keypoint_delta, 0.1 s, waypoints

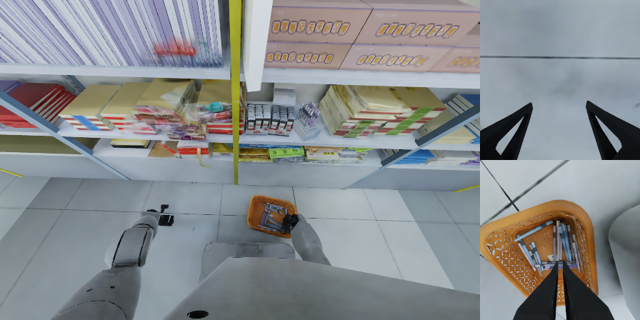R 309 1021 130, -1 100 5, -50 4 -86, 8. L -513 1103 156, 0 100 0, 100 0 -1, 89. Base. Camera 1153, 1 85 53, 100 -1 0

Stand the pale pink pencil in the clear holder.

R509520514504501496500499488 L501499500499500501499501501 B500500500
